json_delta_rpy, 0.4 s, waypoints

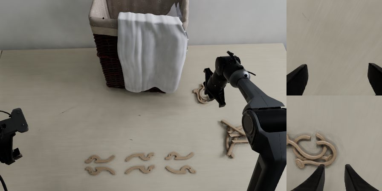R 425 -272 70, 0 0 -100, -97 -22 0, 25. L 205 427 124, 2 2 -100, -84 -54 -2, 79. Camera -2 3 855, 48 -1 -88, 0 -100 1

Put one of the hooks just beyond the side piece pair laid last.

{"right": {"position": {"x": 2.3, "y": 1.2, "z": -42.4}, "rotation": {"roll": 0.0, "pitch": 0.1, "yaw": -0.4}, "grip": 0.16}, "left": {"rotation": {"roll": 0.0, "pitch": 0.0, "yaw": 0.1}, "grip": 0.80}}
